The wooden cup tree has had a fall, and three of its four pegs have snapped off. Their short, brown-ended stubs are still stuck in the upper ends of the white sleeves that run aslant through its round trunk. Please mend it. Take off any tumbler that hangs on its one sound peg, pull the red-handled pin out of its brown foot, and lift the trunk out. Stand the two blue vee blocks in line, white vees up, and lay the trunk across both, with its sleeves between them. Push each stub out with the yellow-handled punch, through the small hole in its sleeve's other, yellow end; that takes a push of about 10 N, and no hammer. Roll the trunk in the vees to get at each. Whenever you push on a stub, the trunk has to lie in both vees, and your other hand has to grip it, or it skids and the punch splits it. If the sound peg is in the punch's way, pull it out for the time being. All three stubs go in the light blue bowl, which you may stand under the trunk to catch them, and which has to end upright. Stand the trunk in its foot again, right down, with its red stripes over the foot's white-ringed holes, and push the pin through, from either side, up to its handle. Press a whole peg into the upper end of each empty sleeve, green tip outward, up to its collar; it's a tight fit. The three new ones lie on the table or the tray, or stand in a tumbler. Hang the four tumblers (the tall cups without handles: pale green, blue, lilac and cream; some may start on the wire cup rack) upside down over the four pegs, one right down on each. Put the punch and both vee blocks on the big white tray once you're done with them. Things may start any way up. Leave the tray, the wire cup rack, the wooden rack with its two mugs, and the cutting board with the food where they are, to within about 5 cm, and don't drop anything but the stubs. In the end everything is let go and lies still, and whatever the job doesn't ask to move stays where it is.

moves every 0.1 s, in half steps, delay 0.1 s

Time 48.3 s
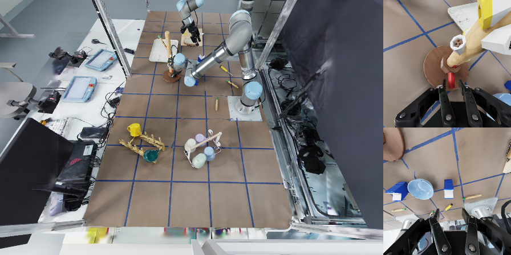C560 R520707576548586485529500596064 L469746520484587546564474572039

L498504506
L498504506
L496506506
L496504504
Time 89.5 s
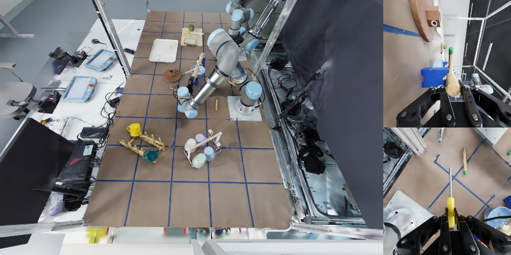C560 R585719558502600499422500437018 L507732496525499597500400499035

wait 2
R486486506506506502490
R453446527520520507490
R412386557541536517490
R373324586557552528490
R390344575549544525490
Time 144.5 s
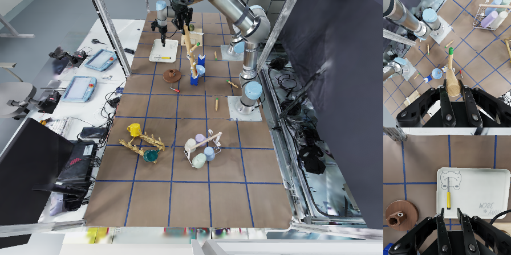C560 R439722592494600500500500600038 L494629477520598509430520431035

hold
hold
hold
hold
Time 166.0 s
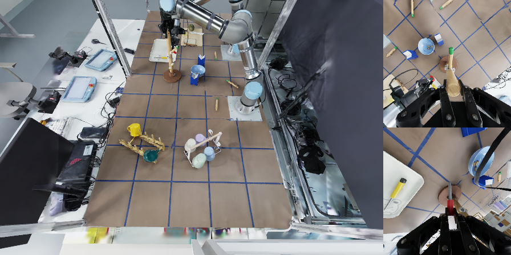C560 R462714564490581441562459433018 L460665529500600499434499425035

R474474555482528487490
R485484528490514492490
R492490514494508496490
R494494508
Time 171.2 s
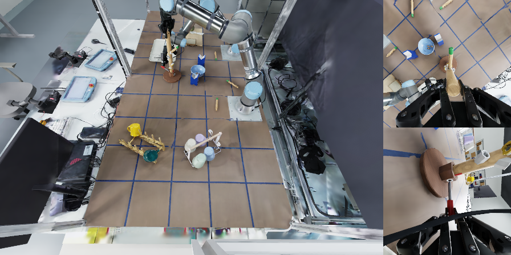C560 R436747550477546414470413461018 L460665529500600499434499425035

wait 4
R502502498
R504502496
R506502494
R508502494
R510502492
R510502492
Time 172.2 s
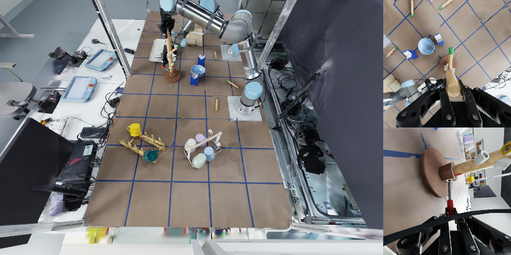C560 R436747550477546414470413461018 L460665529500600499434499425035

R510500492
R508500492
R510500490
R512500490
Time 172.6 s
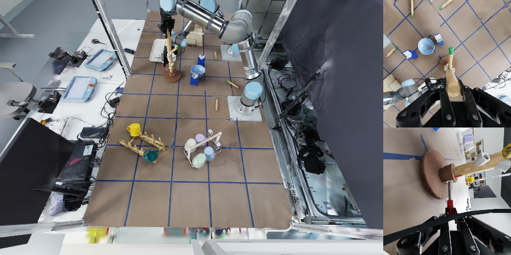C560 R437747549477546414470413461018 L460665529500600499434499425035

R516500486
R520500483
R521500481
R523500479
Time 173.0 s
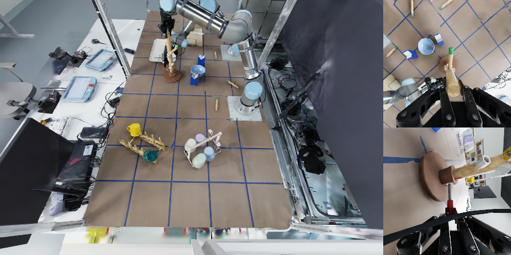C560 R439747547477546414470413461018 L460665529500600499434499425035

R523500479
R523500479
R518502483
R518500483
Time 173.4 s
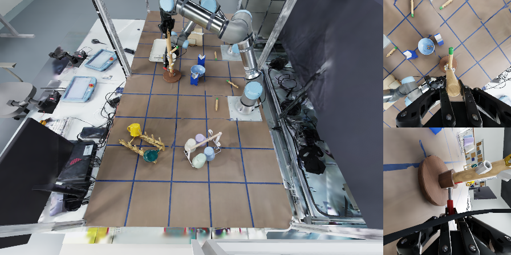C560 R442747545477546414470413461018 L460665529500600499434499425035

R518500485
R516500486
R516500488
R516500488
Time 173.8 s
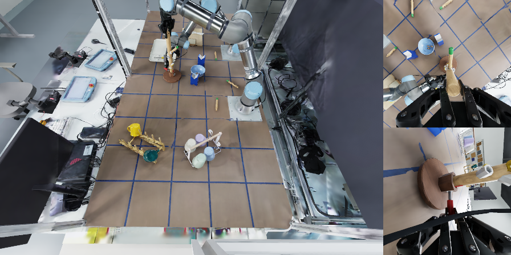C560 R443747543477546414470413461018 L460665529500600499434499425035

R516500488
R512500490
R512500490
R512500488
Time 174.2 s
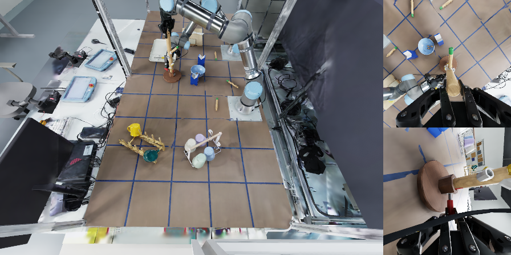C560 R445747542476546415470413461018 L460665529500600499434499425035

R512500488
R512500488
R510500492
R508500494
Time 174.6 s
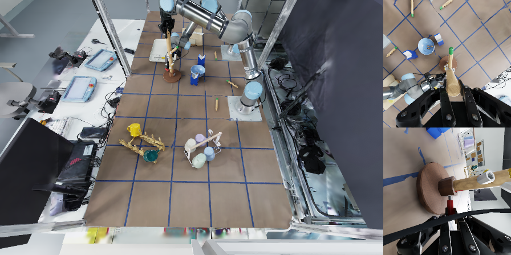C560 R446747541477546414470413461018 L460665529500600499434499425035

R508500492
R508500492
R508500492
R508500492
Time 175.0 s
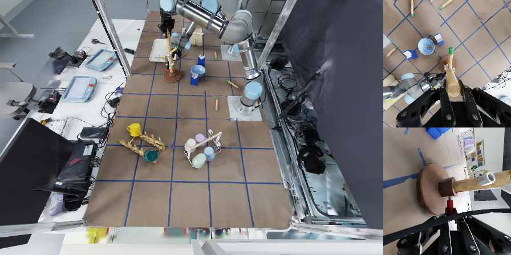C560 R447747541476546415470413461018 L460665529500600499434499425035

R508500492
R506500494
R506500494
R508500494
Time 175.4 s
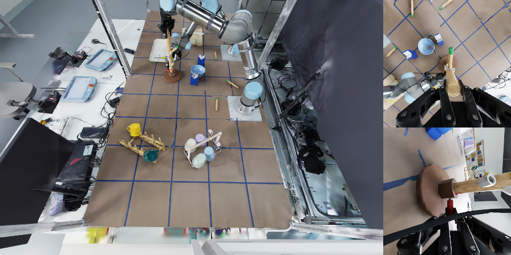C560 R448747540477546414470413461018 L460665529500600499434499425035

R506500494
R506500494
R506500494
R506498496
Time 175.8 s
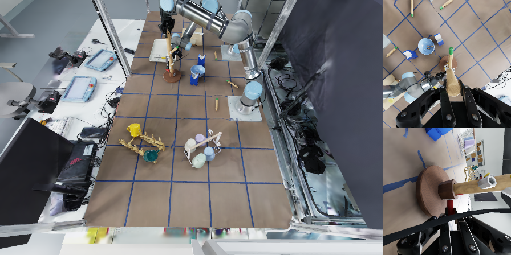C560 R448747539477546414470413461018 L460665529500600499434499425035

R506498496
R504498498
R502500498
R502500498
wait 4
R504500496
R504500494
R506500494
R506498494
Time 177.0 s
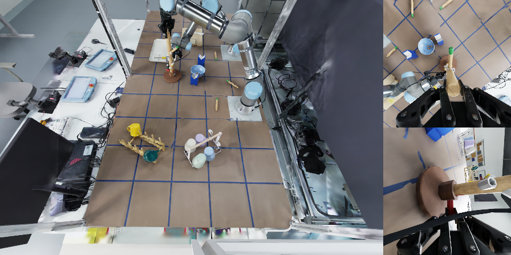C560 R449747539477546415470413461018 L460665529500600499434499425035

R506498494
R508498494
R508498492
R506498494
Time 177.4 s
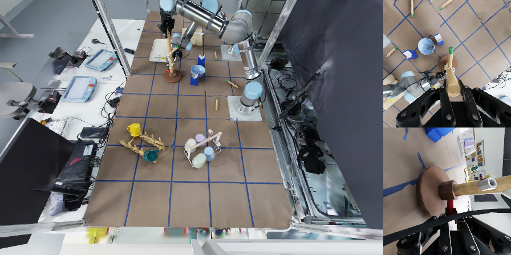C560 R450747538477546415470413461018 L460665529500600499434499425035

R506498494
R504498496
R502498496
hold
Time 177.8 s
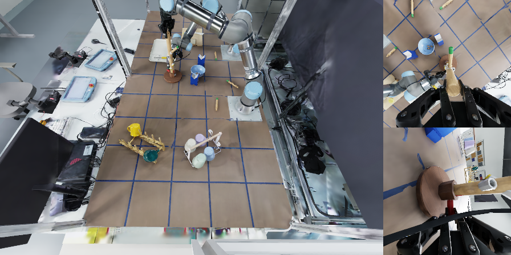C560 R450747538477546415470413461018 L460665528500600499434499425035

hold
R502498496
R504498496
R504498496
R506498496
R506498494
R506498494
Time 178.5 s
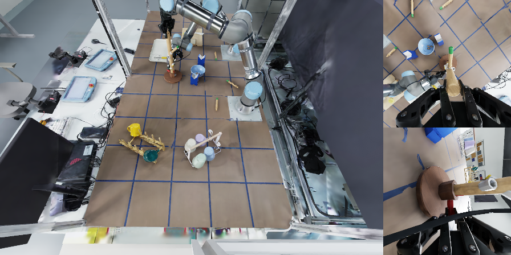C560 R451747537477546415470413461018 L460665528500600499434499425035

R506498494
R506498494
R506498494
R504498496
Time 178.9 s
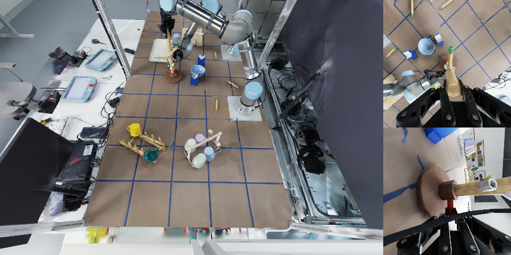C560 R451747537477546415470413461018 L460665528500600499434499425035

R504498496
R502498498
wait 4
R504498496
R504498496
R506498494
R506498494
R508498492
R508498492
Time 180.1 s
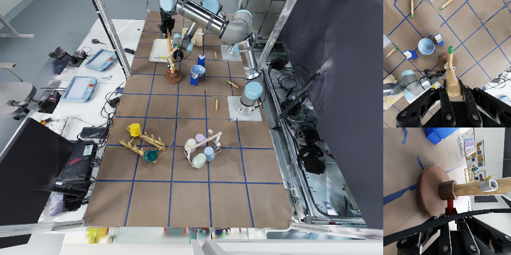C560 R452747536476546415470413461018 L460665528500600499434499425035

R508498492
R508498492
R508498494
R506498494
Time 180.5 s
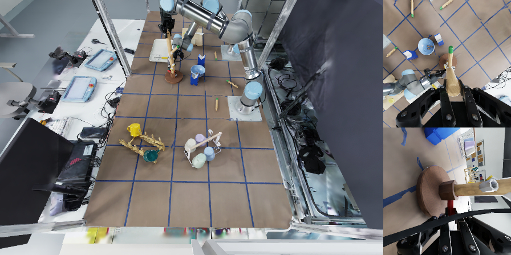C560 R452747536476546415470413461018 L460665528500600499434499425035

R504498496
R504498496
R502498496
R502498496
R502498496
R502498496
R504498496
R506498494
R506498494
R508498492
R508498492
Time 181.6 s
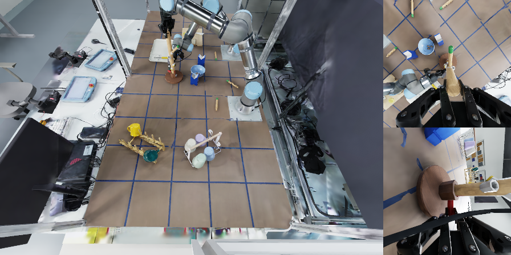C560 R453747536476546415470413461018 L460665528499600499434499425035

R508498492
R510498492
R510498492
R510498492
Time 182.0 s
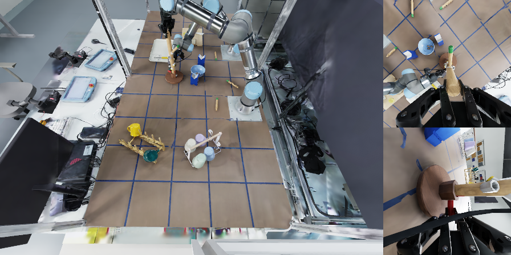C560 R454747535476546415470413461018 L460665528499600499434499425035

R508498494
R506498494
R504498494 L500504500
R504498496 L500504500
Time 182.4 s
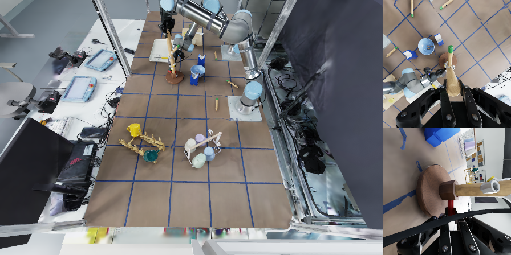C560 R454747535476546415470413461018 L460665528499600499434499425035

R504498496 L500504500
R504498496 L500504500
R502498496 L500504500
R502498496 L500504500
R502498496500500500520 L500504500
R502498496500500500520 L500504500
R502498496500500500520 L500504500
R502498496500500500520 L500504500
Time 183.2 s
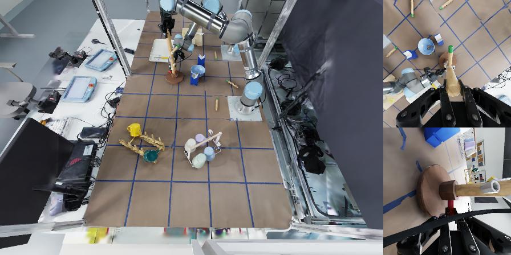C560 R454747534476546415470413461022 L460665528499600499434499425035

R502500500500500500512 L500504500
L500504500
L500504500
L500504500
L500504500
L500504500
L500504500
L500504500
R505488520 L500504500
R509476538 L500504500
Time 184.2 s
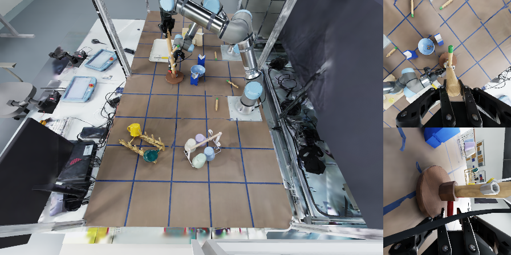C560 R455747534476546415470413461038 L460665528499600499434499425035

R511434546 L500504500
R513398544 L500504500
R509368532 L500504500
R507348520 L500504500
